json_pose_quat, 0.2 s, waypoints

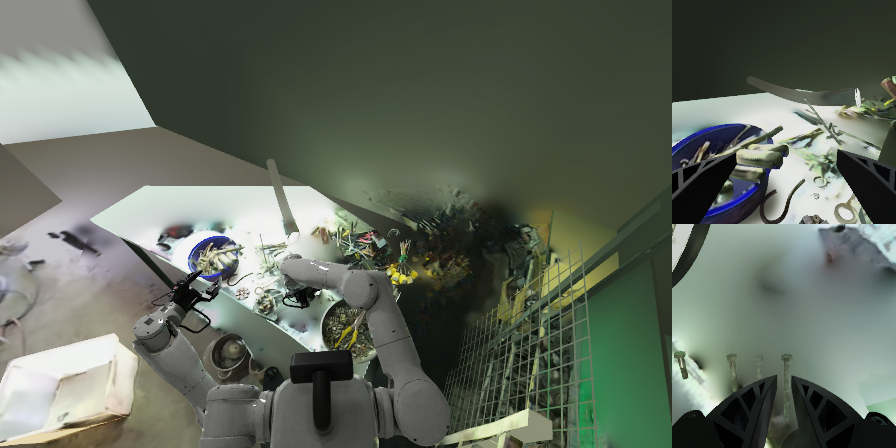R 440 78 36, 2 -10 -99, -17 98 -11, 12. L 463 426 212, 90 -33 -27, -34 -94 1, 90. Camera -84 -28 1147, 64 -2 -77, -4 -100 -1
{"right": {"position": [0.440, 0.078, 0.036], "rotation": [0.008, -0.086, 0.995, -0.053], "gripper": 0.012}, "left": {"position": [0.463, 0.426, 0.212], "rotation": [0.110, 0.787, -0.135, 0.592], "gripper": 0.090}}

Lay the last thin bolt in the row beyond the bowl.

{"right": {"position": [0.459, 0.027, 0.036], "rotation": [0.008, -0.090, 0.994, -0.052]}}
